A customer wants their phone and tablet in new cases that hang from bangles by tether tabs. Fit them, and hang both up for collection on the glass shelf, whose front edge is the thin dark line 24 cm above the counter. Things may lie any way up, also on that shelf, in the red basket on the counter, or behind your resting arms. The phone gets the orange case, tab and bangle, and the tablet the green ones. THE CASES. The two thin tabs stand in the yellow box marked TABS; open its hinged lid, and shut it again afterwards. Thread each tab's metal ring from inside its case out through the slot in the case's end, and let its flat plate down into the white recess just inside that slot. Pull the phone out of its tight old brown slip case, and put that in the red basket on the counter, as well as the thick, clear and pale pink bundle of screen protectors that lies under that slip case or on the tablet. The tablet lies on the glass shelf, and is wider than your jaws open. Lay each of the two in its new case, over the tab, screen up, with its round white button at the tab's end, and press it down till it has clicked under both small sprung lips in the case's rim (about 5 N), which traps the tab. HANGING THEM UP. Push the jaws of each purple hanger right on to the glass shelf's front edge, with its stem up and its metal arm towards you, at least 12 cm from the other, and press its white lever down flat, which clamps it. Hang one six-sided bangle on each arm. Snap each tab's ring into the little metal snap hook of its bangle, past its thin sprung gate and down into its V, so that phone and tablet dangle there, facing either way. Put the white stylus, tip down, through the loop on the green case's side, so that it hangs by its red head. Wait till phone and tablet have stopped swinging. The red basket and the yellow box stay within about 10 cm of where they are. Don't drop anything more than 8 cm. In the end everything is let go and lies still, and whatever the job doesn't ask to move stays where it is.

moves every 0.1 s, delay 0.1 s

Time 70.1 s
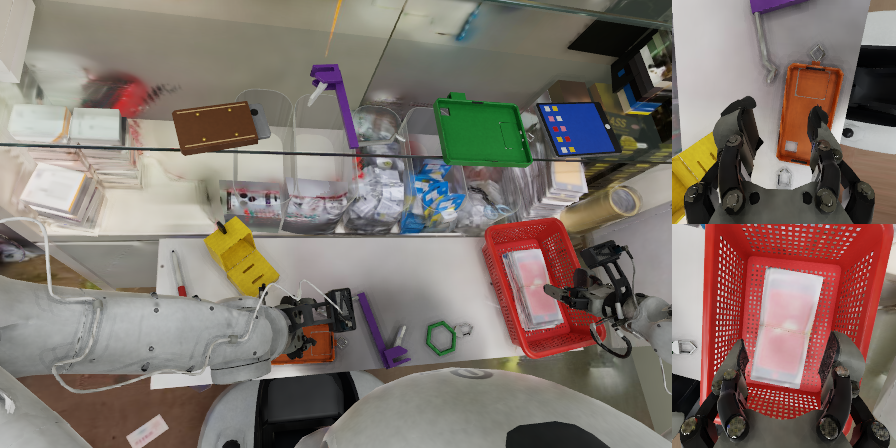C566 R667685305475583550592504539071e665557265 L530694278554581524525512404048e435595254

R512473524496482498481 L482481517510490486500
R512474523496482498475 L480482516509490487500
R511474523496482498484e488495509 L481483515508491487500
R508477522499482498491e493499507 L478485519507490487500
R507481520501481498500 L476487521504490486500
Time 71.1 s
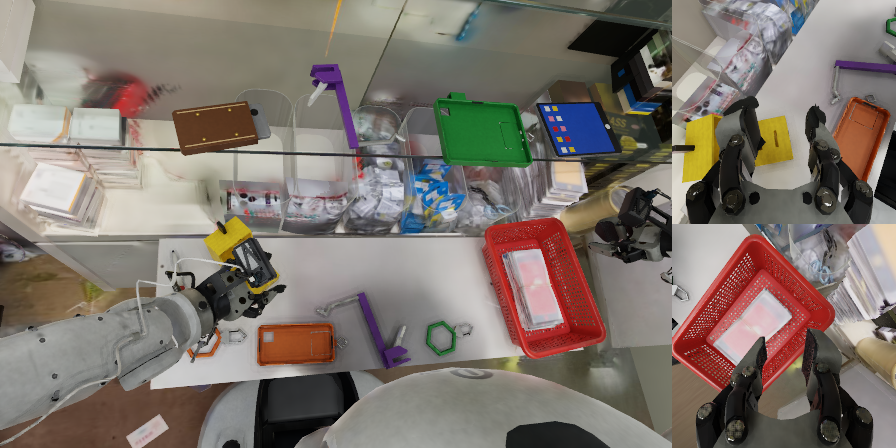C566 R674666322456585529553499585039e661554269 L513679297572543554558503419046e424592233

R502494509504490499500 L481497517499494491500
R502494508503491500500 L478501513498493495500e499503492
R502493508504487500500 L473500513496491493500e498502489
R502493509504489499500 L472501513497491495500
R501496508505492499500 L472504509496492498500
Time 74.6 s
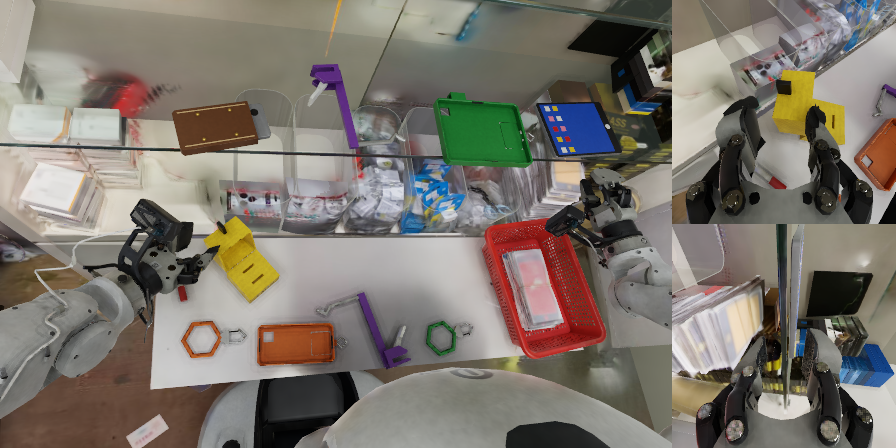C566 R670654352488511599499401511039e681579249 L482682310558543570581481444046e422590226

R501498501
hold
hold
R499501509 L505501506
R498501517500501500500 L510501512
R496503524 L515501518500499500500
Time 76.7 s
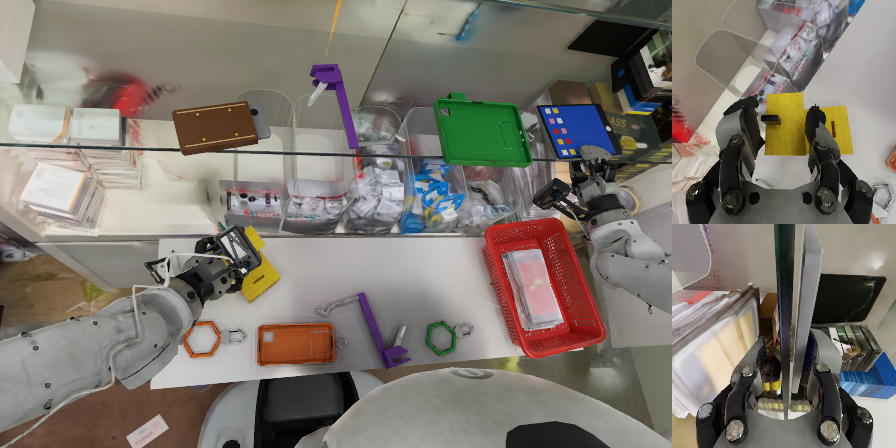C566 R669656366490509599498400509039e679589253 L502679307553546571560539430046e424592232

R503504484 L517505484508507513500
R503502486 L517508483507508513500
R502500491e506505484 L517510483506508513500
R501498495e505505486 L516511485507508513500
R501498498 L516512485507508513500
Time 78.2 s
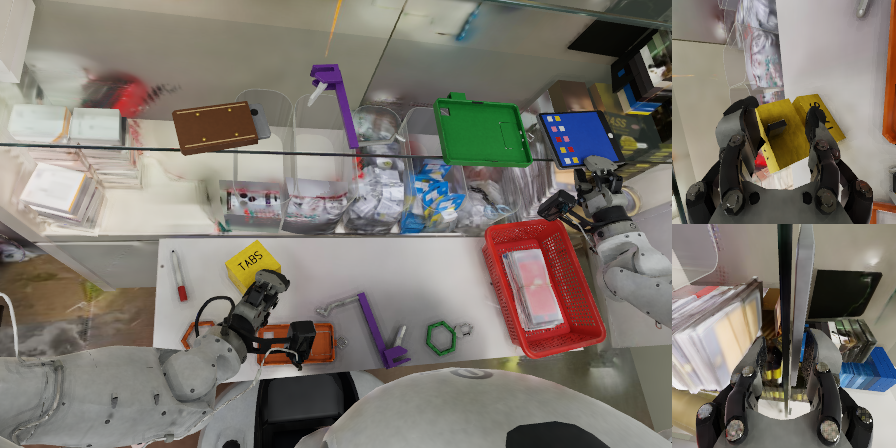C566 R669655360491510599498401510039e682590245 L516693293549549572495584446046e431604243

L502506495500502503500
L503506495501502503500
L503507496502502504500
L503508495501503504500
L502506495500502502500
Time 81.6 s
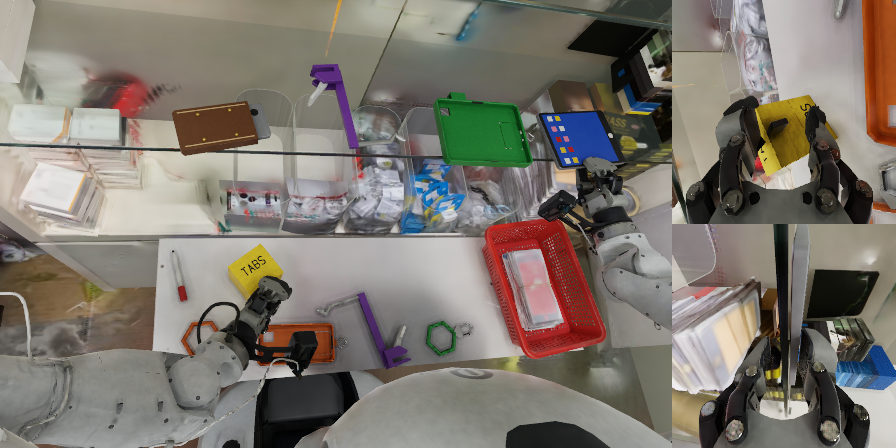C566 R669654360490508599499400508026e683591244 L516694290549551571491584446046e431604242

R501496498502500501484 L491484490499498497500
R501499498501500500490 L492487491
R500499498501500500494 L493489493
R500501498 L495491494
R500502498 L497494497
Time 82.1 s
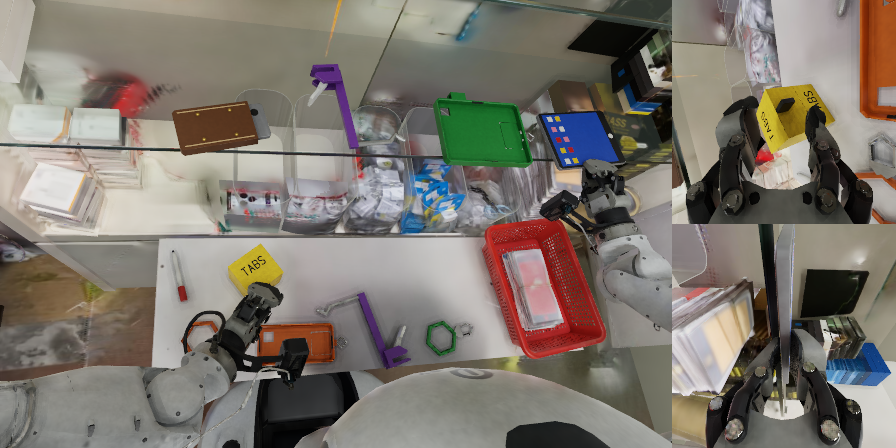C566 R669652360490505599499400505010e683591244 L512689286549550571494583445046e427600237

R500501498 L498495498
R500501498 L498495498
L497495497
L497495497
R501500499 L497495497
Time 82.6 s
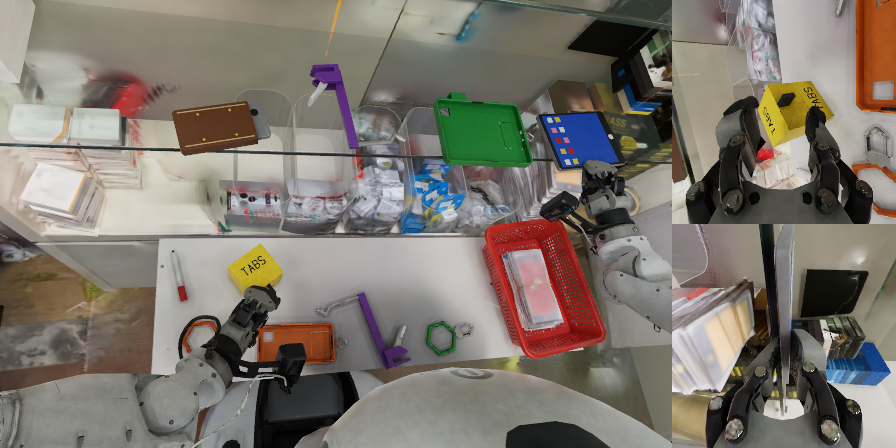C566 R669652359490505599499400505010e683591243 L511687284549551571494583445046e426598234

L497495497
R500500500501500500491 L498496499
R500501500501500500491 L500497501
R500501500500500500492e501503497 L500498502
Re501503496 L500498502
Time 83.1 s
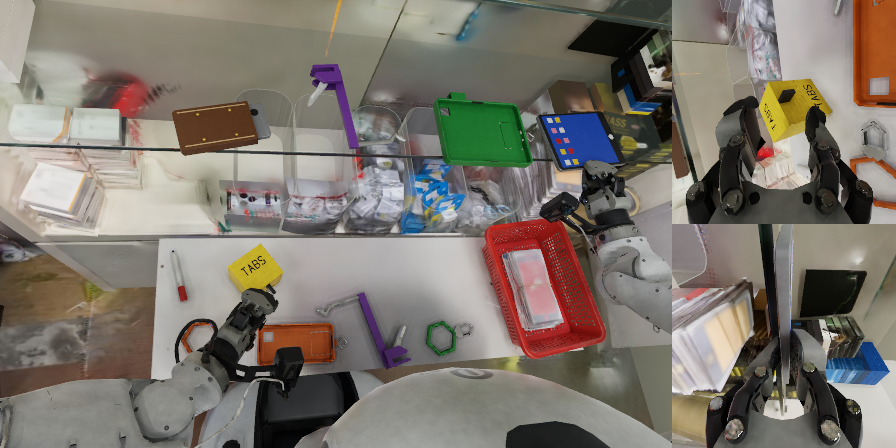C566 R669652359490504599499400504009e683591243 L510686283549551571494583445046e425597233

L500498502
L500498502
L500498502
L500498502
hold
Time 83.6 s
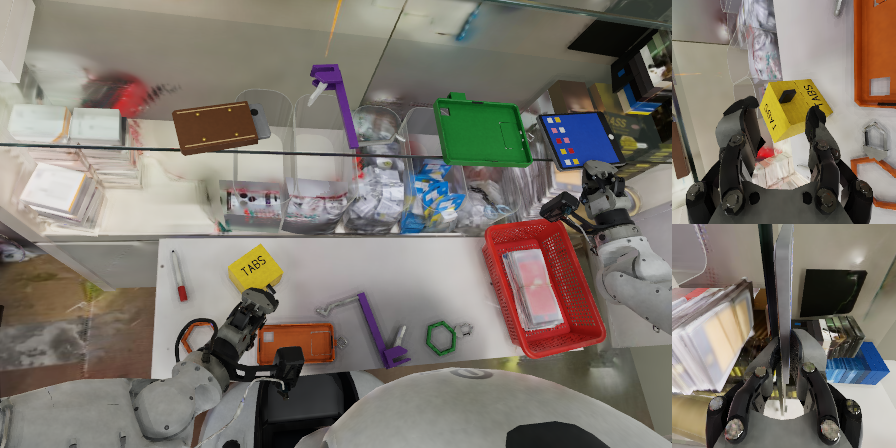C566 R669652359490504599499400504009e683592242 L510686283549550571494583445046e425596233

hold
hold
R501495499498502500492 L508493506497503498526
R501489498497504499492 L517485513494507496526
R500484497497505499492 L522477520494509495540
R498482498497505500492 L523475522493509495528
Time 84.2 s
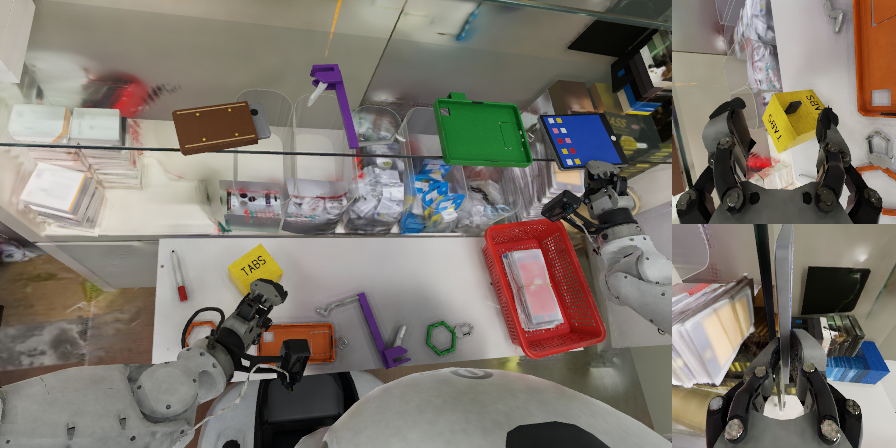C566 R670651358495510599498400510009e684591238 L516682286557554562493578438080e424593234

R496481499498505501492 L520477520494508495517
R489480500500503501492 L515475523495505494507
R482481499500502500492 L512475525493503494500
R481483498 L509476525494503495500
R478485498 L503475526494500494500
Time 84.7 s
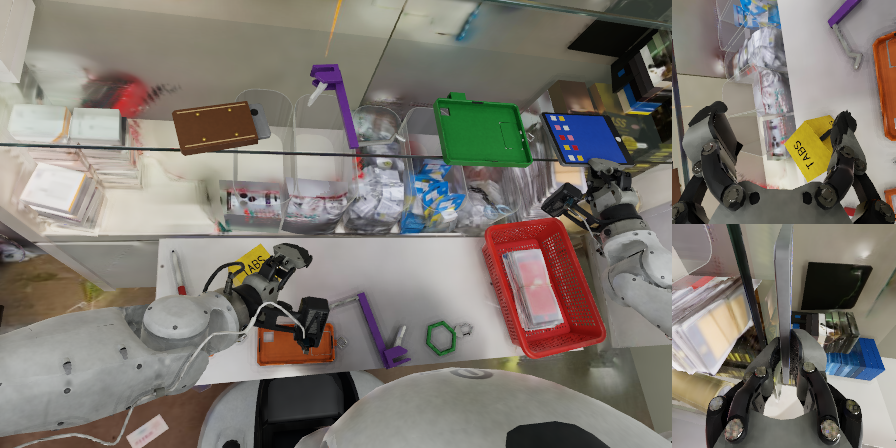C566 R664645356501515599498401515009e685591233 L524671295567556548494569428100e424588236

R475488497 L497475528493497494500
R471488497501500501492 L494473531493495494500
R480490499 L495482521496497496500e499500497
R478491499 L493483521497497498500e499500498
R475492497 L489484523493495498500
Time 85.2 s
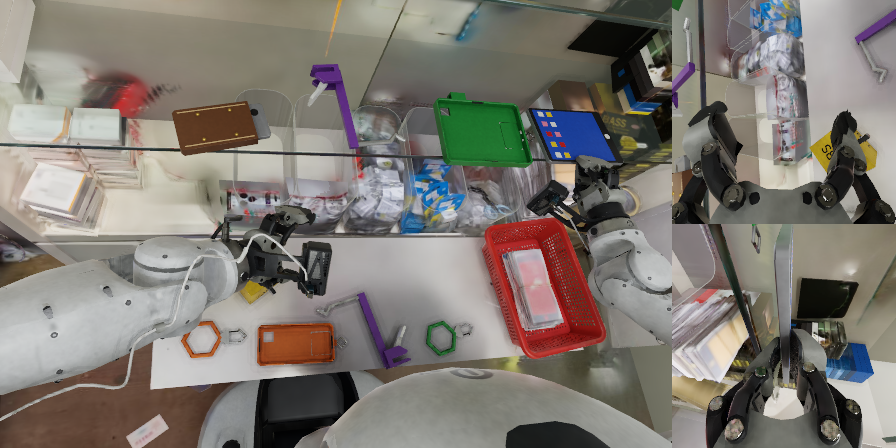C566 R655642354503514599499401514009e685591233 L523661306570557544503559419100e424585237

R466494495 L487478531493494498500
R478497497 L491485522496496499500
R477499496500500500492 L489487521497497501500
R473498495 L484488524494496502500
R462499494 L480483532495494503500
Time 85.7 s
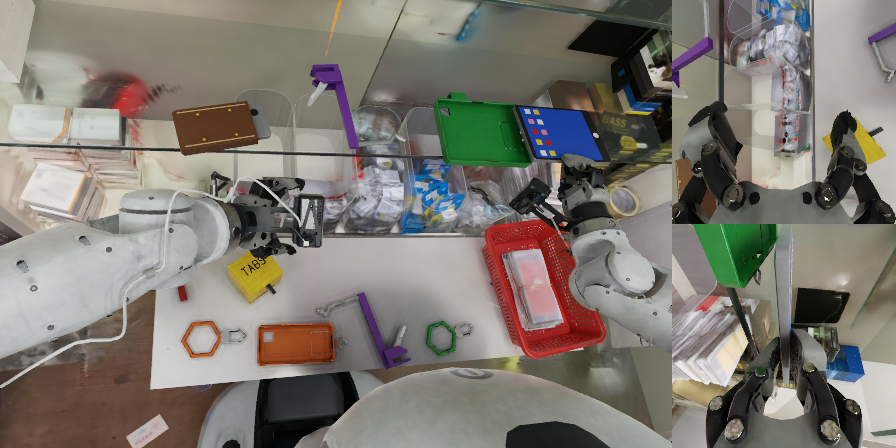C566 R643641352503514599498401514009e684591239 L517653318566562542510549413100e425583239

R475499496 L487488522497496503500
R474499495e496506512 L487490521496496503500
R470499494 L482490523492495503500
R462500493 L478486529493495503500e505500512
R462500493499500501492 L478489528492494501500e505501513
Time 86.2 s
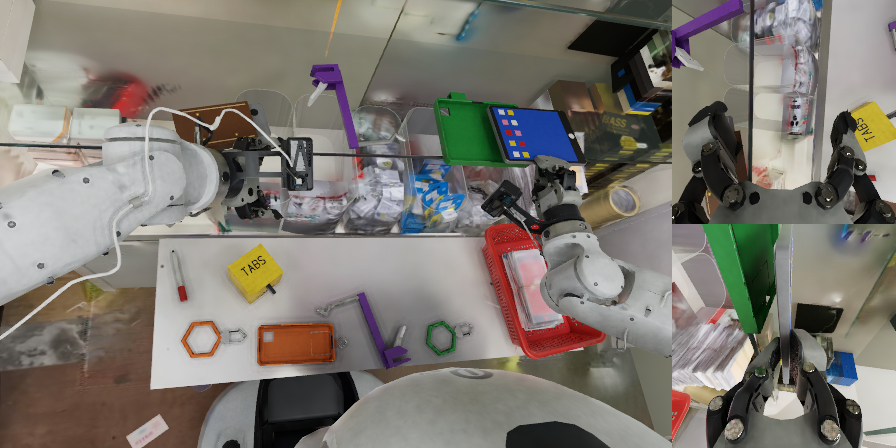C566 R629642350503515599498401515009e681593248 L508648330559571540515539409100e427580244

R461499494 L478493525489493500500
R462498494 L479496521490494501500
R470498495 L480494521492494500500
R477498496e491510512 L482497517491494499500
R481497498e493510509 L484498516492495499500
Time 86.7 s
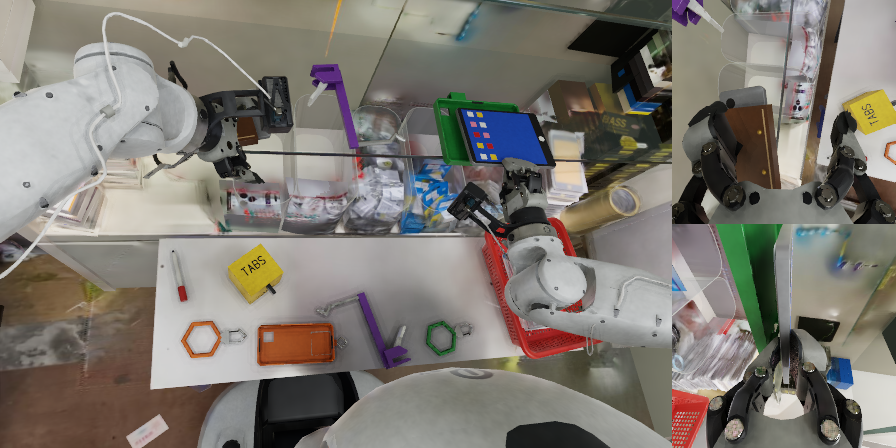C566 R614643347504515599498401515009e676596259 L499645340555577532525522406100e430579250

R485499498 L487499513494496500500
R490498499 L491501507497497501500
R495497500 L494501505497498500500
R497496501 L494501505496498499500
R498496501 L493500506496498500500
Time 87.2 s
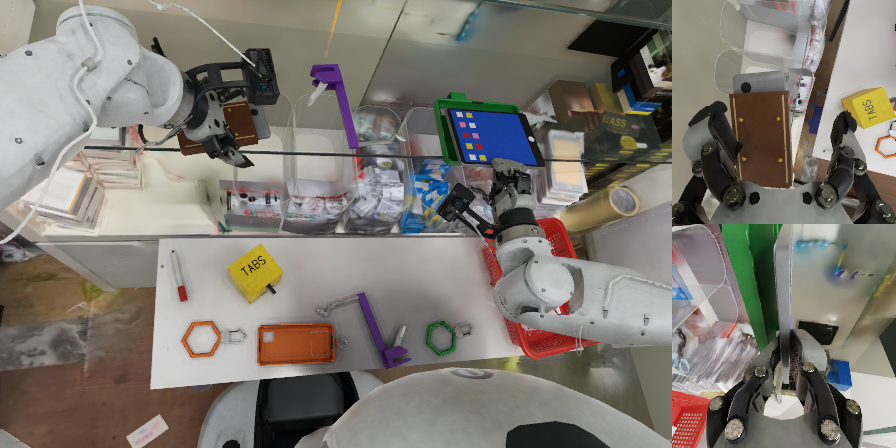C566 R610643347504516599499401516009e674598262 L494645344554579529530514406100e432578254

R498496501 L494500505497499501500
R498497501 L496501505498499500500
R498497501 L496501504498498500500
R498497501 L495501503497498500500
R498496501e501505497 L496501503
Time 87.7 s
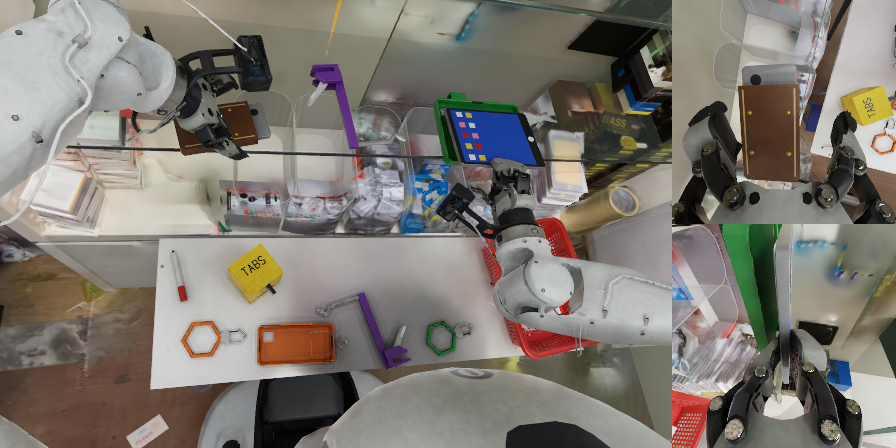C566 R610643347503516599499401516009e674598261 L492644346553580526533509406100e434578256

R499496501e501505497 L498501502
hold
hold
R499498500
R499498500
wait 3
R498501501
R498504501502500500492
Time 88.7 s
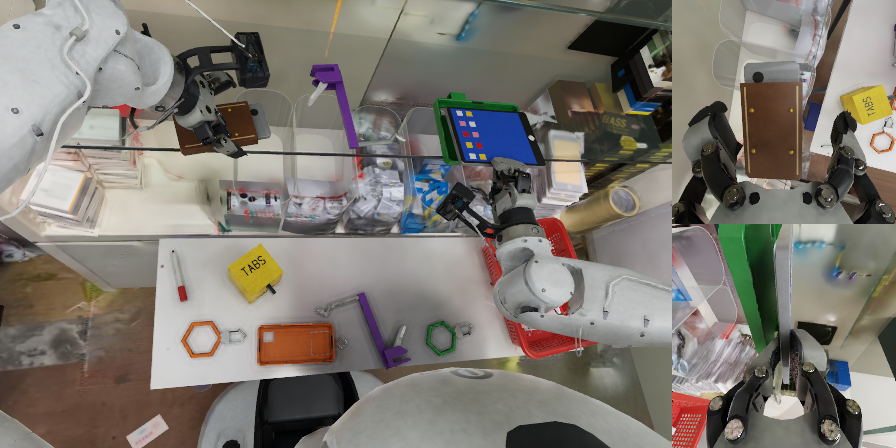C566 R610643347503515599499401515009e674599261 L492644347553581526533509406100e434578257

R499506501
R500509500
R500507500
R500507500
R501507500
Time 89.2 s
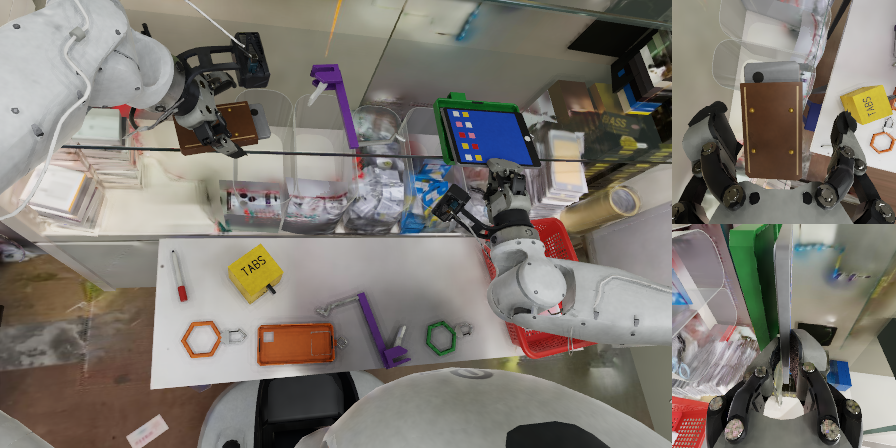C566 R609645347503513599499401513009e673601262 L492644347553581526533509406100e434578257

R501507499e500507497
R501507499e500507496
R501508500
R501507500
R500505500
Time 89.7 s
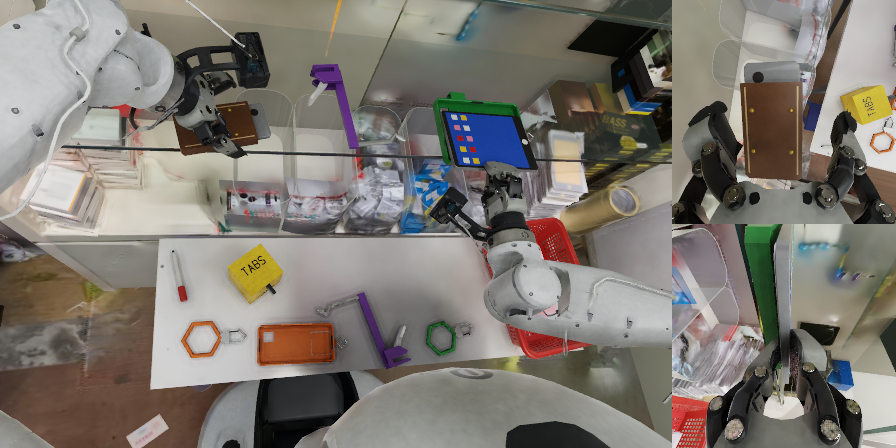C566 R609647347503513599499401513009e673603262 L492644347553581526533509406100e434578257

R500505500
R500504500
R500503500
R500503500
R500503500
R500502499
R500502499
R500503499
R500503499
R500502499
R500502499
R500503499
R500503499
R500502499
R500502499
R500503500
R500503499
R500502499
R500502499
R501503499
R501503499
R500502499
R500502499
R500503499
R500503499
R501502499
R500502499500500499514
R500503499500500499507
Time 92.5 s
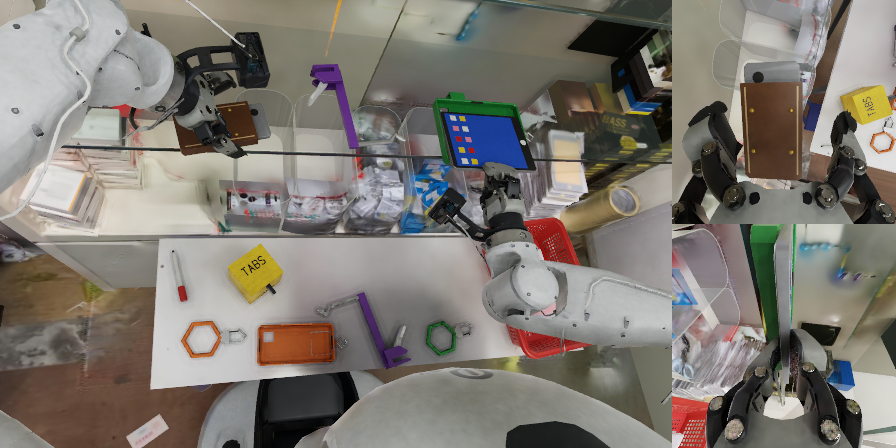C566 R609648347503513599499401513010e672603262 L492644347553581526533509406100e434578257

R500503500
R501503500
R501503500
R501503499
R501503499
R501503499499500500513
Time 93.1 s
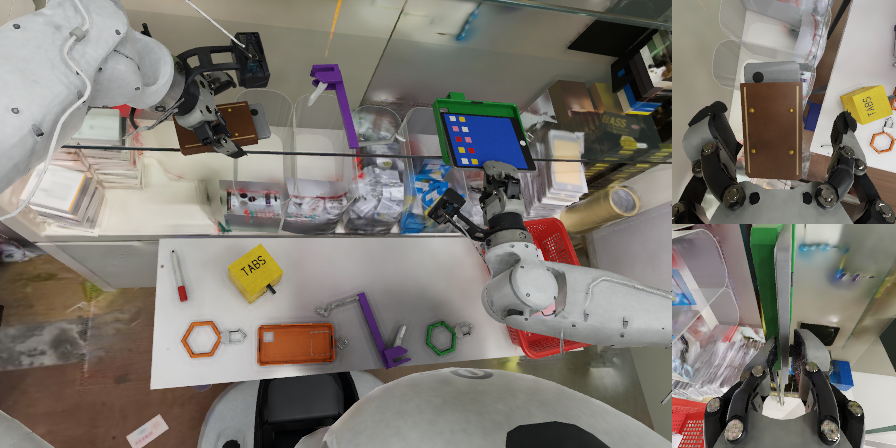C566 R609648347503512599499401512016e673603262 L492644347553581526533509406100e434578257

R501503499499500500513
R502503495498498500517
R502502491498497500510
R505502485497495500513
R504501482497492500508
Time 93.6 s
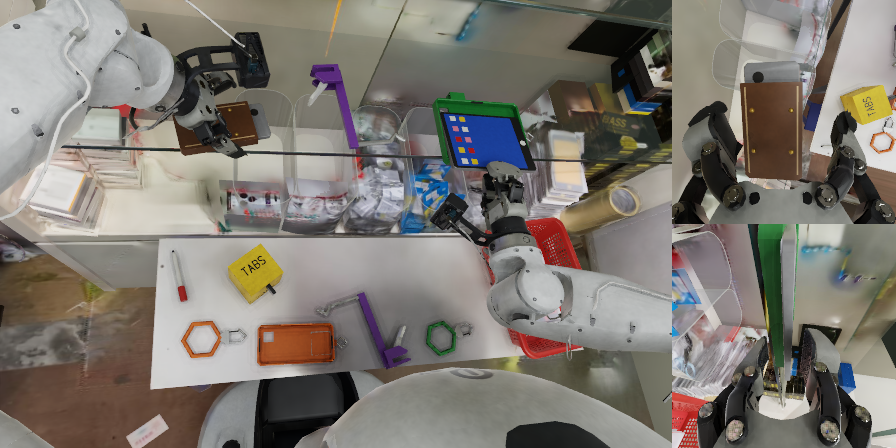C566 R609648344498515599499401515039e675602258 L492644347553581526533509406100e434578257

R506506484497494500505
R505511489498496500500
R502513494
R502516497
R501512500
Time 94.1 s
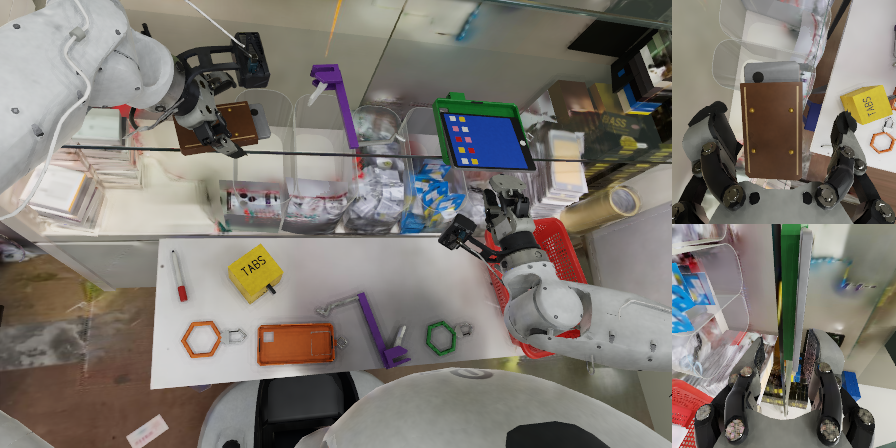C566 R610652339491517598498401516043e678600253 L492644347553581526533509406100e434578257

R501508501
R501504505
R500503509
R499501512
R499500513e497505503
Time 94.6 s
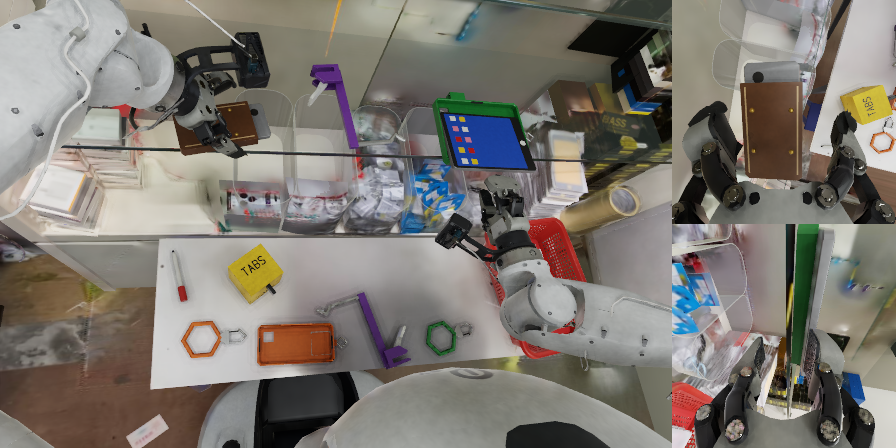C566 R610654342491518598498402518043e677601254 L492644347553581526533509406100e434578257

R499500511e498506502
R500502505
R500503504
R500503505
R500502507
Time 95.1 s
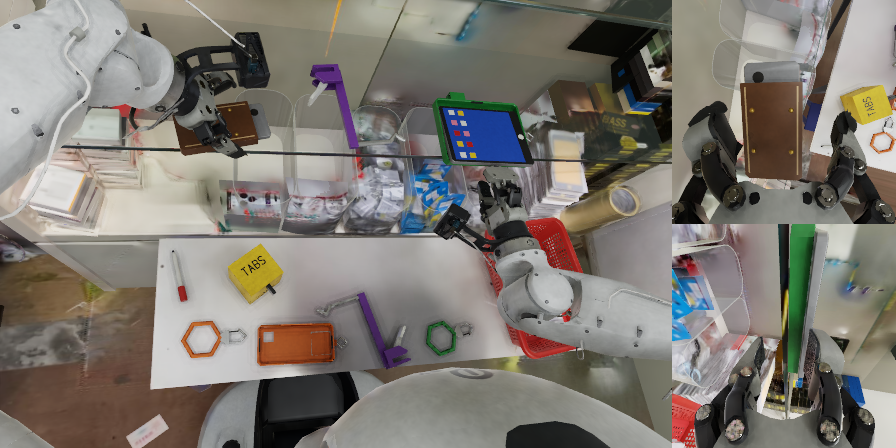C566 R610654345491517598498401517043e676602255 L492644347553581526533509406100e434578257

R500501505
R500500505
R500501506
R500500505
R501500503
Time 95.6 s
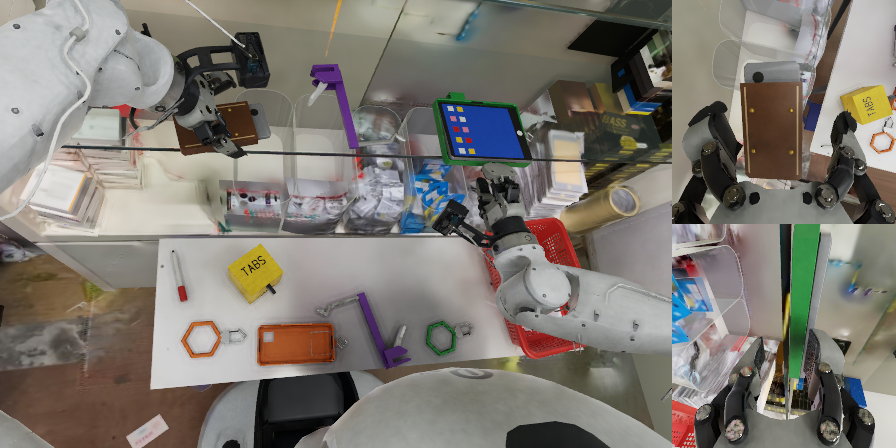C566 R609654347491517598498402517043e676603256 L492644347553581526533509406100e434578257

hold
hold
hold
R501496500
R500491498
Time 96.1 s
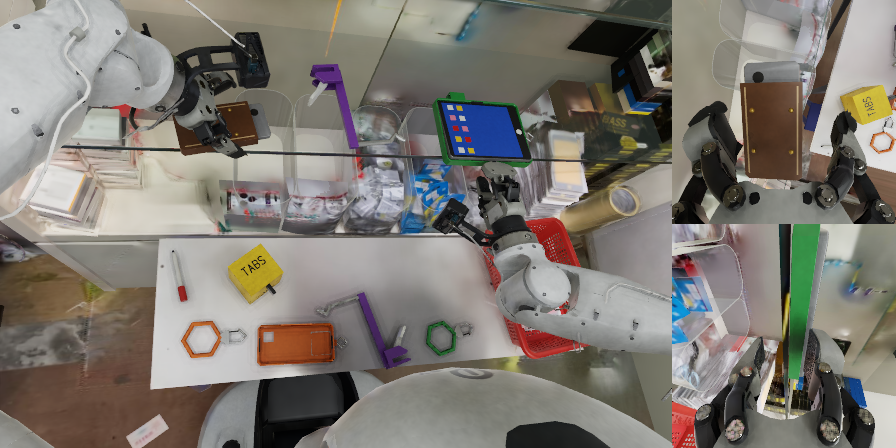C566 R610654348491518598498402517043e676602256 L492644347553581526533509406100e434578257

R499489501499501500505
R499490505498501500505
R497495515495501500511
R496501522493500500508
R497502524494500499505
